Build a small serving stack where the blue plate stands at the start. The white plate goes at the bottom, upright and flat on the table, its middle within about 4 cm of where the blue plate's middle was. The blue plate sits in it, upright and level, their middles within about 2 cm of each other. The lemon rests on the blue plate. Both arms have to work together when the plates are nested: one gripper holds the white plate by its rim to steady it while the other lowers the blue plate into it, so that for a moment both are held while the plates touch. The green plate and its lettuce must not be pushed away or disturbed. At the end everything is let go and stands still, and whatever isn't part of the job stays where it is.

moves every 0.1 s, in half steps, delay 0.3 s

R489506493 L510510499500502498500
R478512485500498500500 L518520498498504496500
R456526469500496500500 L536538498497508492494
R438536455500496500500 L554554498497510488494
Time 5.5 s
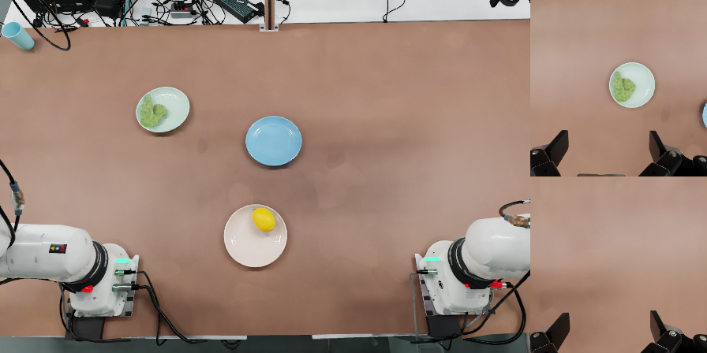C568 R638635411501600503600498503089e632582290 L381631415499600504600501497088e371584296

R436536451502496500500 L556554499497512488494
R431536442504496502500 L560560497496514486494
R430536438504496502500 L562562497496514486494
R428538434 L566564496496516484495
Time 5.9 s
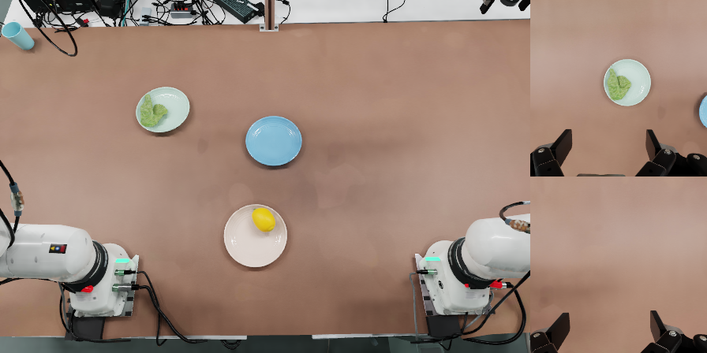C568 R632639408502600501600498507089e631582288 L386638415503600501600498495082e371584297

R441530445 L554550496498512486500
R439532445504498503500 L554552496498512486494
R435534443 L558554495498514486494
R428540440504498503500 L564560494498516484495
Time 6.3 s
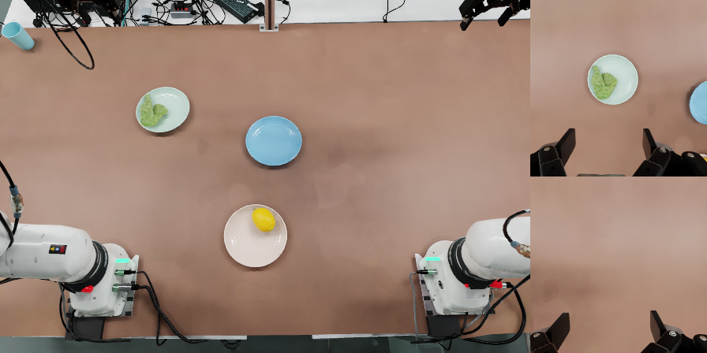C568 R622645401503600501599497510089e630581281 L395647414509600498599491489076e372584297

R439532449 L554550498499512488500
R437532447504498503500 L556552497499512488495
R435534445502498504500 L560554497498514486494
R428538440502496504500 L566560496496516484495
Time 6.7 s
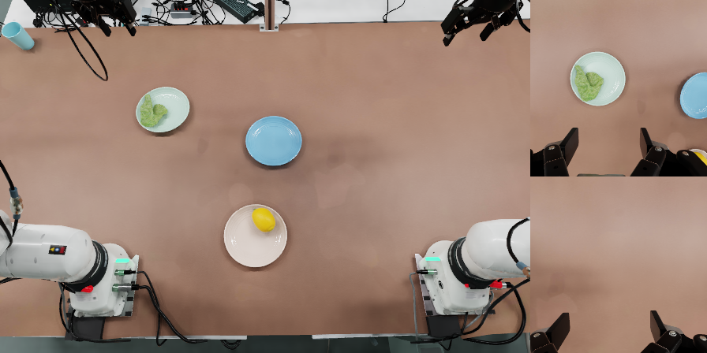C568 R613650395503600501599497513089e629581276 L402656413514599495598485484071e372584299

R441530449 L554550498498512486500
R439530449504498503500 L556552499498512486494
R437532447505500505500 L558554499498512484494
R431536442505498505500 L566560498496514484494
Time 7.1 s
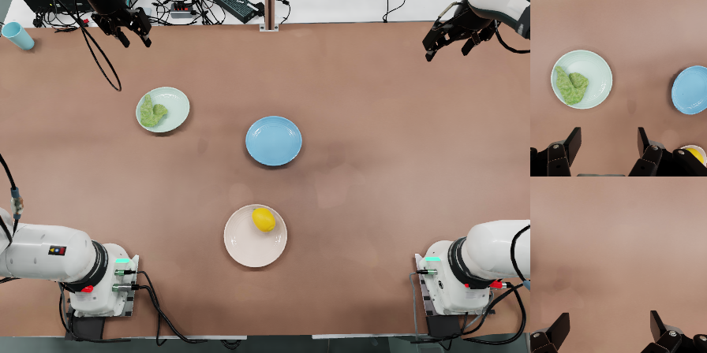C568 R603656388503600500599497517089e628581271 L410664412519598491596479479065e373585301

R443530448504500503500 L554550498498512486500
R443530446504498503500 L556552499498512486495
R439530447504498503500 L560554499498512486495
R433534442504498503500 L566558498498514484495
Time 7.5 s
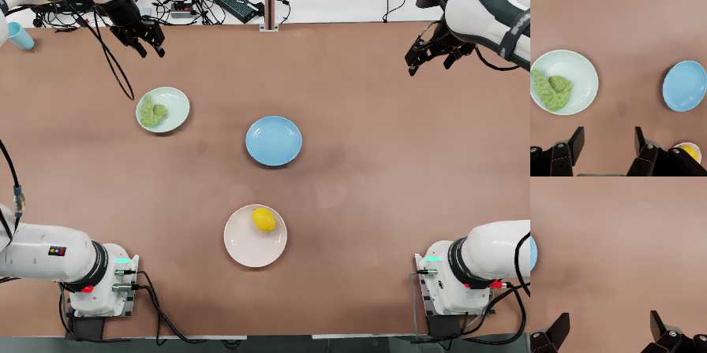C568 R594661382502600500598498519089e627581268 L418673411525596487593473475059e374587305

R444528450 L556548499498512486500
R443530448504500503500 L558552499498512486494
R439532449505498505500 L560554499498512484494
R433536444503498506500 L566560498498514484494
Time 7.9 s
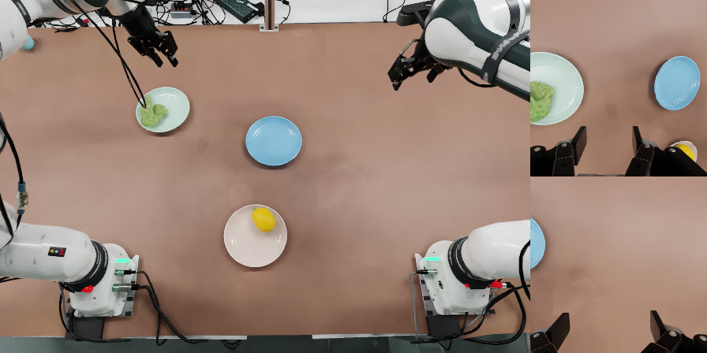C568 R585666376503600500597497522089e627582265 L425681410529594484590467470054e375588309

R446528452 L554550500498512486500
R446528450504500503500 L556552499498512486494
R442528451504498503500 L561552501498512484495
R435532445504498503500 L566556500496512484495
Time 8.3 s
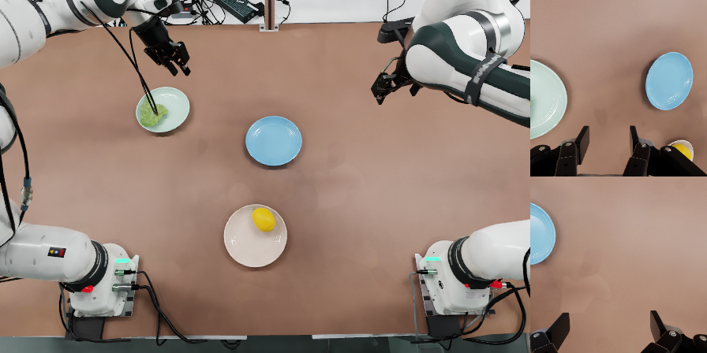C568 R576672369502600500597498525089e626582263 L433690409534592479586461466048e377591314

R446526452 L559546503498510486500
R446528452502500504500 L561548505498510486494
R442532451503498506500 L565550508498512484494
R433536448503498506500 L571554508498514482495
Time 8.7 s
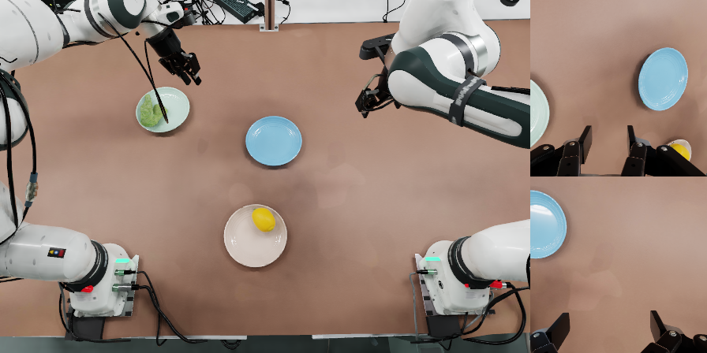C568 R567677363503600501596497528089e626582262 L440699408537589475582456463043e378594319

R444532456 L561544509498510484500
R442534455500500504500 L564548511498510484494
R436536455498498504500 L566552510496512484494
R428542452 L572556510496512482495
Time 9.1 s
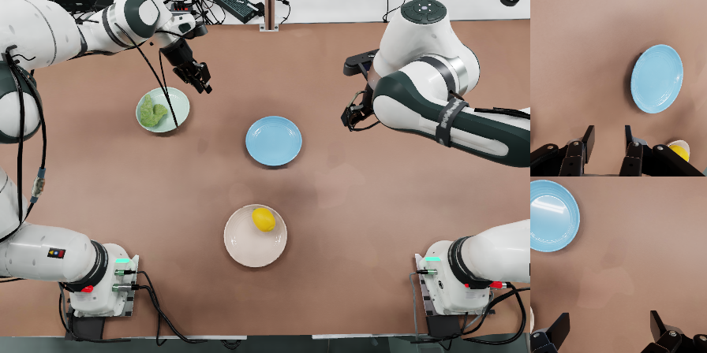C568 R558681356502600502595497531089e625582262 L448707406541586471577450460037e380599325

R437536461498498504500 L562546511498510484500
R435538459 L566550510498510484494
R432538458498498504500 L568552510498510482494
R426542452498498504500 L574556509498512482495
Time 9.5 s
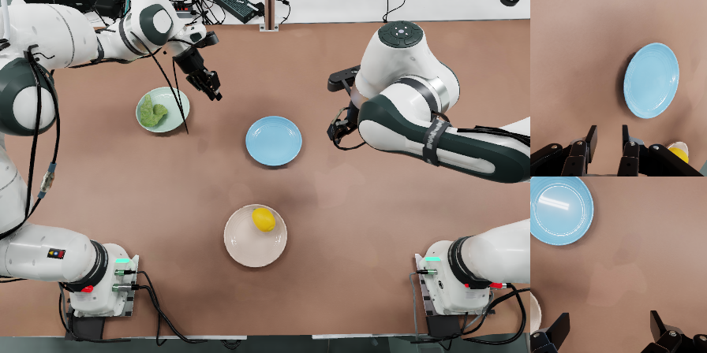C568 R549686350502600502594497533089e624582263 L455715406544583466572445458031e382605331

R439534459 L564546511498510484500
R437534459498498504500 L560544511498510484496
R435534459498498504500 L560540511498508484500
R426538456498496502500 L560540511498508484500
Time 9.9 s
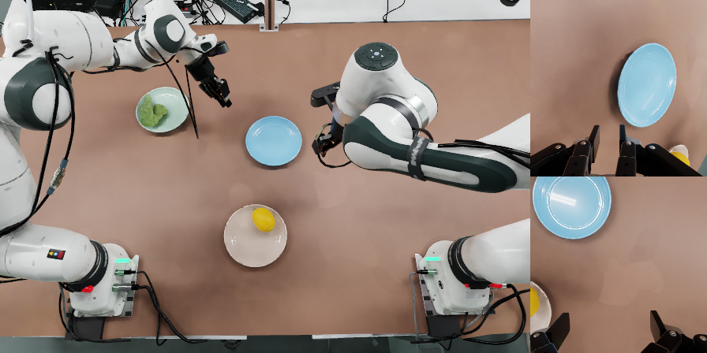C568 R540692344502600501593498536089e622582266 L463724405547580461566440455025e384612337

R437530465 L552530510498508486500
R431530466500496502500 L545524509499506488500
R427532466 L537516510499506490500
R421536461500496502500 L533512508499506490500
